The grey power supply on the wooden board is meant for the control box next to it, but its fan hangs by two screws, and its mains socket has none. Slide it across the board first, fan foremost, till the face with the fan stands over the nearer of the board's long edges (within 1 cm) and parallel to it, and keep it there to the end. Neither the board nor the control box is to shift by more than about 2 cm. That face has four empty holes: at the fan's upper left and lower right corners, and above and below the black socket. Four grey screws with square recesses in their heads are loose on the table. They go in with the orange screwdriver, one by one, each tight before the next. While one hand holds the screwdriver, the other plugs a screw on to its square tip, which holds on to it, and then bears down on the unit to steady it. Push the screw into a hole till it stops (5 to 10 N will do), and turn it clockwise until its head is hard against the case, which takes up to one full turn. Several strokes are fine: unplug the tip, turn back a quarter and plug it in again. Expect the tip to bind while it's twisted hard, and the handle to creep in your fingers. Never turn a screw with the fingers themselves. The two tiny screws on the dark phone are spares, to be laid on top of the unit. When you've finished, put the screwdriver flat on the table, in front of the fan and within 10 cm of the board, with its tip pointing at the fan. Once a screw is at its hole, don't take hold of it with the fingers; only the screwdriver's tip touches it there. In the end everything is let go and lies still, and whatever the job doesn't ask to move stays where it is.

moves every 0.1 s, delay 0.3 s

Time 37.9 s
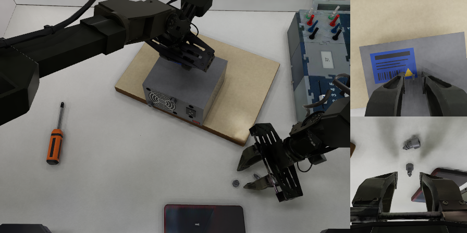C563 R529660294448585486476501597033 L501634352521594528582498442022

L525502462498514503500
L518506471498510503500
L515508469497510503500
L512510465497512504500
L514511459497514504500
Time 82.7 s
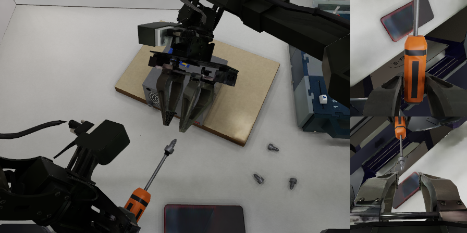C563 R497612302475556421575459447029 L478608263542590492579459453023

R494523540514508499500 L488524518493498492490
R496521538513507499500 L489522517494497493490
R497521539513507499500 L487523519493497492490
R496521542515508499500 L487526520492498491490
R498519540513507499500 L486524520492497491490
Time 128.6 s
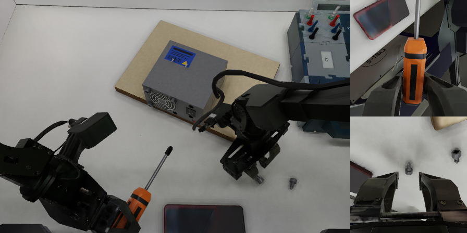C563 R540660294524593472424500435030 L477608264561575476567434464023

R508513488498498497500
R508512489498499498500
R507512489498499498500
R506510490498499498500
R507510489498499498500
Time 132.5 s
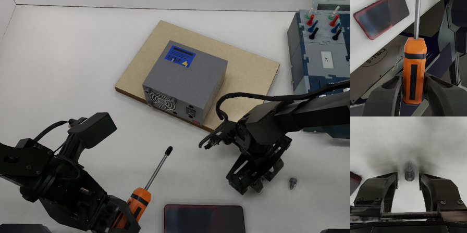C563 R544669290527592470425501434030 L477608264561575476567434464023

R496498505
R496498505
R496498505
R496498505
R496498505
R496498505
R496498505
R496498505
R496498506
R496498505
R496498506
R496498505
R496498505
R496498506
R496498505
R495497508502500502500
R494497511503501502500
R493496511503501503500
R495496509503500502500
R496497509503500502500
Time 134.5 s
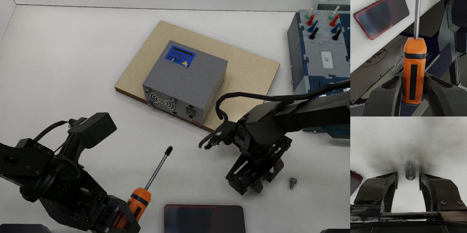C563 R544668289527591470424500434030 L477608264561575476567434464023

R497498506502500501500
R498498503
R498498503
R498498503
R497498503
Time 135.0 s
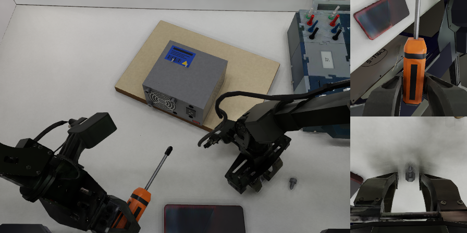C563 R543668290527592470424501435030 L477608264561575476567434464023

R498498503
R498498503
R498498503
R498497503
R498497503
R498498502
R498498503
R498498502
R498498502
R498498502
R498498502
R498498502
R499498502
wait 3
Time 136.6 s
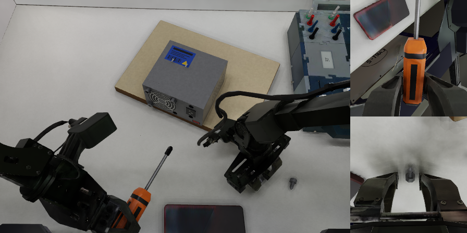C563 R543668290526592471424501435030 L477608264561575476567435464023

hold
R500500501499500500470
R500500500499499500470
R500501500499500500483
R500501501500500500487
R500501501500500500487
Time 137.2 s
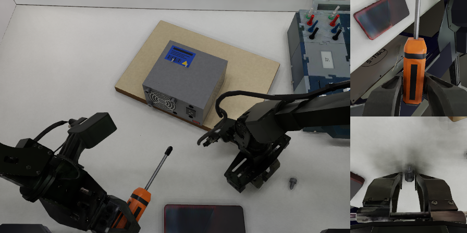C563 R543668290526592471424501435015 L477608264561575476567435464023

R500501501500500500487
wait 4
R498486501500502500490
R496471502500504501490
R494460505501505502490
R495472505502504502490
R488478508503510503490
R481479511504517505490
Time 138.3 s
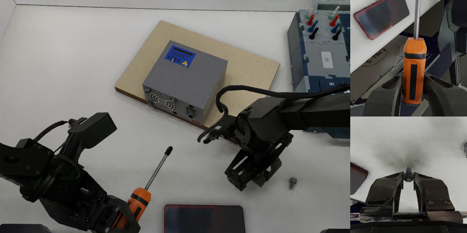C563 R542662290525592470423500436013 L477608264561575476567435464024

R476477514505521506490
R475478515505522507490
R475477516504523508490
R475476516504523508490
R475474517503523508490
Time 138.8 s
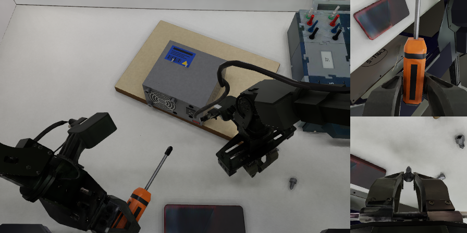C563 R535652293515594471412499452013 L477608264561575476567435464024

R474472517503522509490
R474470516502522510490
R474469517502522510490
R475467516501522510490 L503501505497500494490
R475465516500521511490 L507502509493500488490
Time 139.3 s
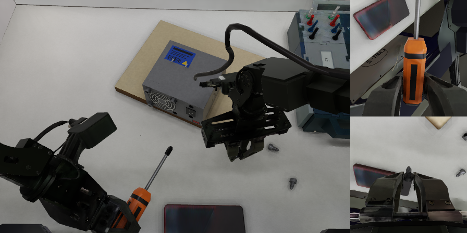C563 R524643298495596473402490485013 L477608264561575476567435464024

R476462516499521512490 L509502513490498484490
R476461516499521512490 L509502513489498483490
R484472512500514508490 L506501508492498489490
R485472511500512508490 L506500506492498490490
R486471510499512509490 L507499505492499489490
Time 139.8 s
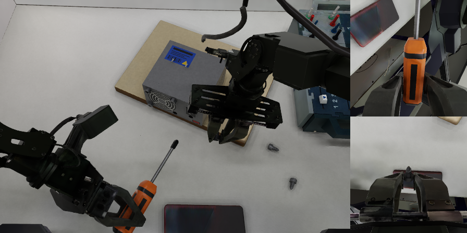C563 R512629303473593477404477517013 L479609268571564471556424467023

R485469511499513509490 L506500507492499489490
R490479509500508506490 L504499504495499493490
R491484504500506505490 L502499501497499497490
R489485501500506505490 L500499498
R488485500500506505490 L500498499
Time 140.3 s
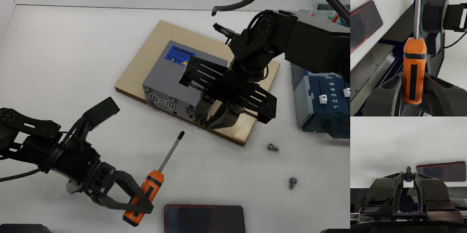C563 R506619305460589480412468536013 L481610272580549466544413476023

R489487499500505504490 L500498498
R490490498501503503490
R492494498501501503490
R493496496
R494498496
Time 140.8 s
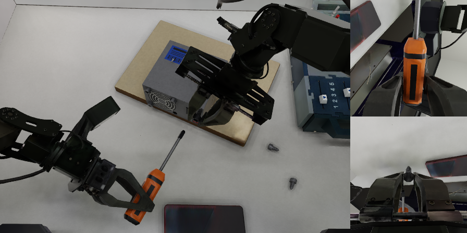C563 R503614305454587483417465544013 L482610273581548465543412478024

R495499496
R496499495
R496499496
R496499496
R496500495
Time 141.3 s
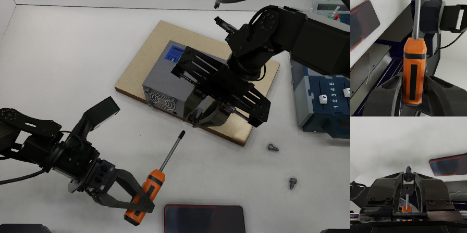C563 R501613304452586483418463544013 L482610272581547465542412478024

R497500496
R498499498
R498500499
R498500499
R498500499
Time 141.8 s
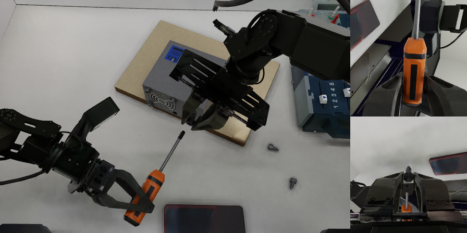C563 R500613303452586484418463544013 L482610272581547465542412478024

R498499500
R498500499
R498500499
R498500499
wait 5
R498500498
R497500495
R496500494500501500490
R496500493
R498499496
R500499498
hold
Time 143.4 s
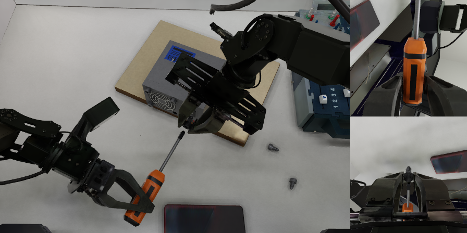C563 R498613301452586484419463545013 L482610272581547465542412478024

hold
R501500499499502501490
R500501497498504502490
R499501498498504502490
R499500498
R499500498
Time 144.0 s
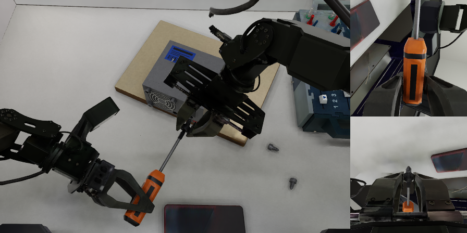C563 R498613300451586484419463546013 L482610272581547465542412478024

R498499497
R498500498
hold
hold
hold
